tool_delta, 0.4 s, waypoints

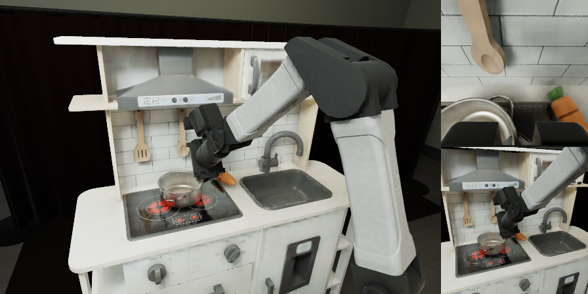R -38 378 650, -28 63 73, 93 0 36, 7. Camera 424, 2 39 92, 100 -4 0

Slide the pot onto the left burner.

R493454476500502498493
